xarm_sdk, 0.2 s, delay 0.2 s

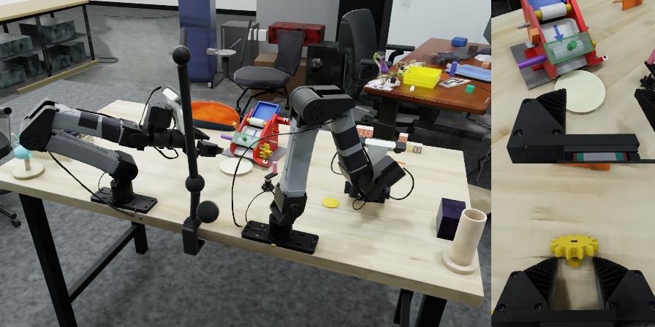R 303 -433 15, 85 9 -52, 11 -99 0, 45. L 227 50 134, 75 -59 -31, -62 -79 1, 93. Camera -879 -484 740, 81 31 -49, 36 -93 0
right.set_servo_cartesian([303.2, -432.6, 14.6, -179.9, -58.4, 5.9])
right.set_gripper_position(408)
left.set_servo_cartesian([226.7, 49.6, 134.2, 178.8, -72.1, -36.9])
left.set_gripper_position(842)

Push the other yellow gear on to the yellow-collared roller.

right.set_servo_cartesian([304.0, -431.4, 13.7, -179.8, -58.3, 6.0])
right.set_gripper_position(369)
left.set_servo_cartesian([226.8, 49.7, 134.1, 178.8, -72.0, -36.9])
left.set_gripper_position(850)
